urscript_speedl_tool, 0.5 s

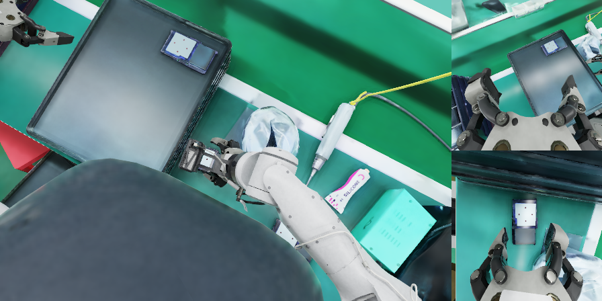R -33 877 126, -50 82 26, 34 -8 94, 78. L -318 613 366, 65 59 48, 60 -1 -80, 121. Camera 933, 0 99 17, 100 0 0

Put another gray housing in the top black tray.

speedl(in_tool([-0.016, -0.002, 0.024, 0.01, -0.01, 0.00]), a=5) # right
rq_move(76) # right
speedl(in_tool([0.000, 0.000, 0.000, 0.00, 0.00, 0.00]), a=5) # left
rq_move(0) # left
